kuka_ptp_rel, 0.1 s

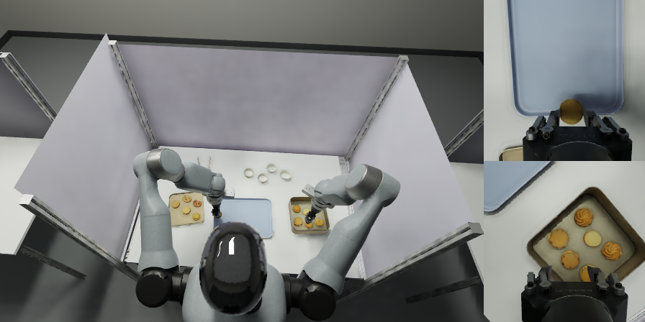R joints -122 -65 32 101 100 -20 -16, 418 -334 91, 3 0 -100, 79 -61 3, 60. L joints 135 78 -53 -96 -82 26 21, 425 127 63, -1 0 -100, -100 -1 1, 38. Camera -142 -19 1387, 56 3 -83, 6 -100 1

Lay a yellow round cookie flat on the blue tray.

R: PTP_REL {A1 -0.53, A2 -0.05, A3 0.04, A4 -0.57, A5 0.28, A6 -0.22, A7 -0.23}
R: GRIP(53.8)
L: PTP_REL {A1 0.11, A2 0.21, A3 -0.45, A4 0.06, A5 -0.91, A6 0.64, A7 -0.68}
L: GRIP(34.8)
